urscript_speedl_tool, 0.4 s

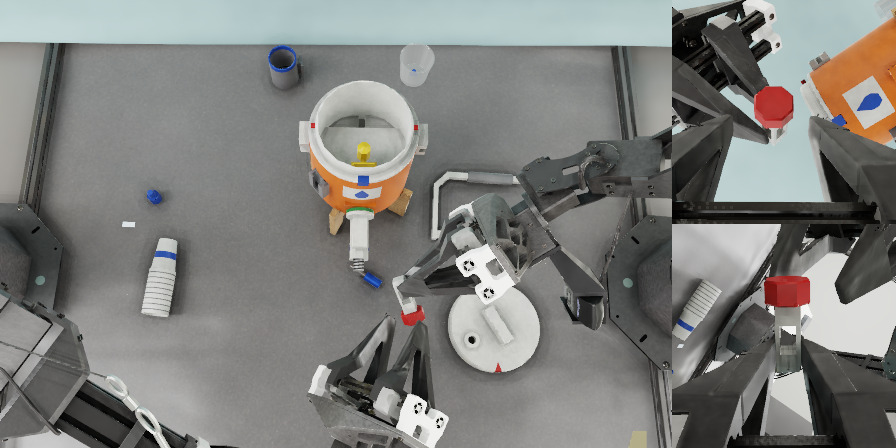R 75 584 107, -79 43 -44, -14 -83 -55, 12. L 67 597 63, 45 8 89, -56 80 21, 41. Camera 810, 0 96 28, 100 0 0

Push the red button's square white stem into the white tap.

speedl(in_tool([0.000, 0.000, 0.000, 0.00, 0.00, 0.00]), a=5) # right
rq_move(255) # right
speedl(in_tool([-0.001, -0.003, 0.015, 0.00, 0.00, 0.00]), a=5) # left
rq_move(99) # left
